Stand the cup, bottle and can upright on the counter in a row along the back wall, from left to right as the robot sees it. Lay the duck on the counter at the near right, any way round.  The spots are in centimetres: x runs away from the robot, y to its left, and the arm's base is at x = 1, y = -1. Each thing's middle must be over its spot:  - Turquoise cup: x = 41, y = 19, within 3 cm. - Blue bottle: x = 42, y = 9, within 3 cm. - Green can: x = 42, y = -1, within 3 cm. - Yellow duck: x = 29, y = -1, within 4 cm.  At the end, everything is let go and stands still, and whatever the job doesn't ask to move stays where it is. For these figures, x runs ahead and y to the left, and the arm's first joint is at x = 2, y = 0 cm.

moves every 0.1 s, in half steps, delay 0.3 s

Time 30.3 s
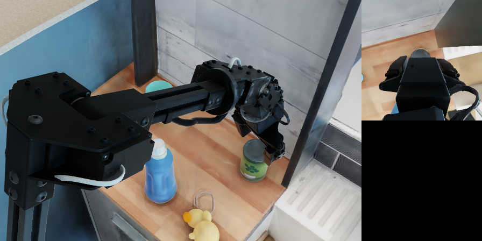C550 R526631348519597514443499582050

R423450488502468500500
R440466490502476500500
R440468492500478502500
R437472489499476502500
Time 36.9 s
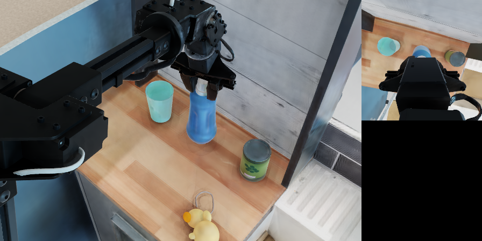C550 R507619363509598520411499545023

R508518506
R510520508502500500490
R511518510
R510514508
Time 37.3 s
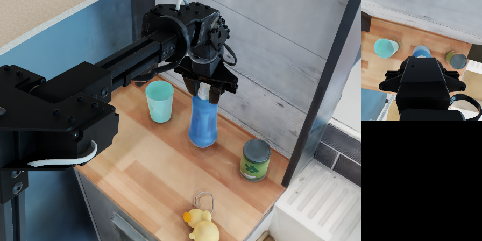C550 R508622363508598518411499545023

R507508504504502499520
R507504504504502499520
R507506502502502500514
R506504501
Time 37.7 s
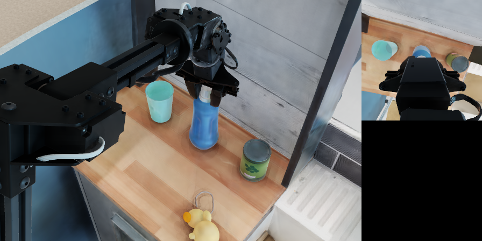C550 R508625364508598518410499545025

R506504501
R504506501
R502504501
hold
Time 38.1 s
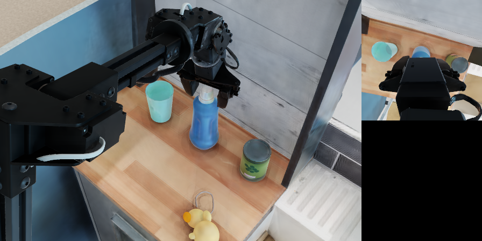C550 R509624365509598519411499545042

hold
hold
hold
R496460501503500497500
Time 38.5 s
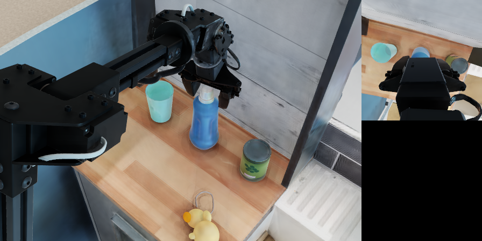C550 R509625365509598519411499545042

R494422499509500494500
R470416470501498498509
R444424442493498504509
R458456457492498502505
R482482484
R489496497
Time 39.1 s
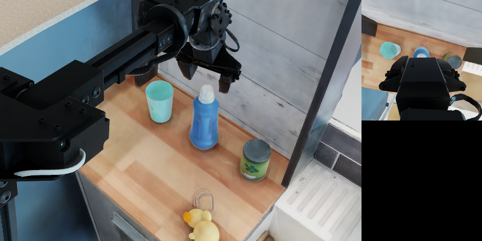C550 R507613362510597522411498545048

R491502496
R490502494
R493502496
R496500499
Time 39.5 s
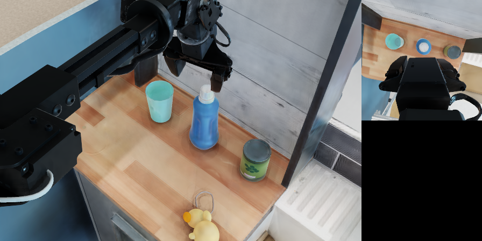C550 R504609359509597522411498546050

hold
hold
hold
hold
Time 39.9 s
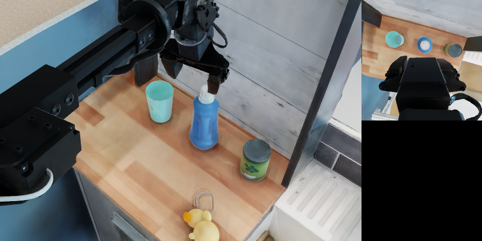C550 R503609358509597521411498545050

hold
hold
hold
hold
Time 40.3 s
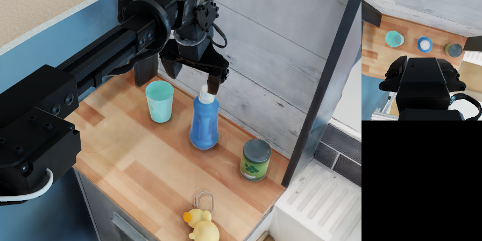C550 R503609358509598520411499545050

hold
hold
hold
hold
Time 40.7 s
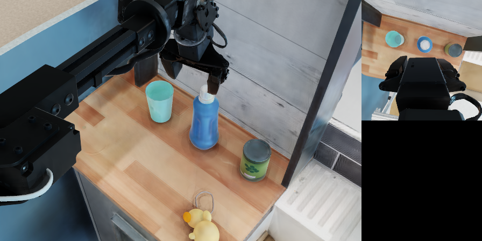C550 R503609358509598520411499545050

hold
hold
hold
hold
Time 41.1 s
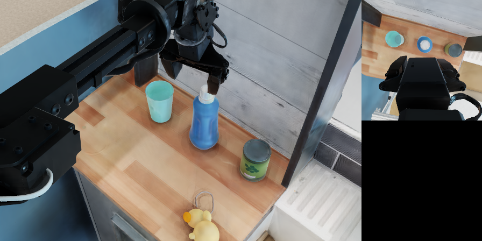C550 R503609358509598520411499545050

done
